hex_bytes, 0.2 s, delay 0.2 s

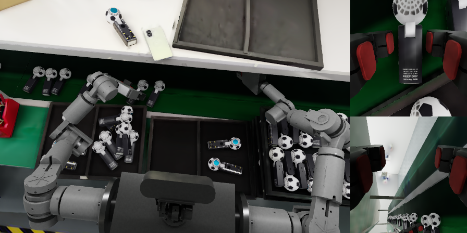R 275 971 819, -51 20 84, 26 96 -7, 106. L -209 1205 688, 22 90 37, 83 3 -56, 71. Camera 1226, 2 91 41, 100 -2 0

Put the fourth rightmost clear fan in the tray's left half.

8008008008008008000008128107F780280A801D5C
